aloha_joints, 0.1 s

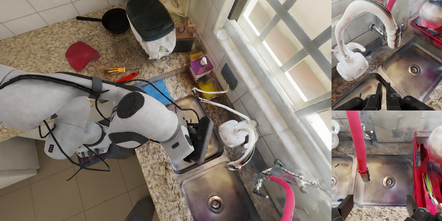R joints -4 -63 -7 -161 -1 127 -9, 355 -330 394, 49 2 -87, 1 -100 -2, 88. L joints -34 -32 2 -152 -16 160 23, 437 -3 377, 48 -44 -76, -67 -74 0, 9. Camera 296 9 978, 11 27 -95, 92 -39 0
[-0.598, -0.553, 0.033, -2.660, -0.281, 2.798, 0.393, 0.11, -0.064, -1.101, -0.129, -2.807, -0.020, 2.211, -0.158, 1.00]

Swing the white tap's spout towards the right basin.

[-0.669, -0.408, 0.061, -2.546, -0.324, 2.843, 0.436, 0.12, -0.064, -1.101, -0.129, -2.807, -0.020, 2.211, -0.158, 1.00]
